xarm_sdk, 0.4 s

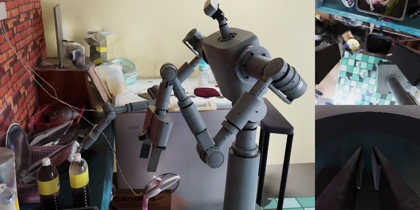R 803 -367 28, 62 -25 -74, -37 -93 0, 14. L 602 413 358, 24 1 -97, 0 -100 -1, 88. Base. Head -29 49. Camera 868 1394 930, -27 -90 -34, -96 29 0
right.set_servo_cartesian([802.9, -367.2, 28.2, 179.7, -42.2, -21.7])
right.set_gripper_position(131)
left.set_servo_cartesian([601.9, 412.7, 357.8, -179.6, -13.7, 0.0])
left.set_gripper_position(849)
base.move(0.0, 0.0, 0.0)
head.move(-29.1, 48.9)

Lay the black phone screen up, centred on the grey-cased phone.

right.set_servo_cartesian([794.4, -362.2, 22.3, 179.8, -42.4, -21.8])
right.set_gripper_position(129)
left.set_servo_cartesian([601.9, 412.8, 357.8, -179.6, -13.7, 0.1])
left.set_gripper_position(847)
head.move(-29.0, 49.0)
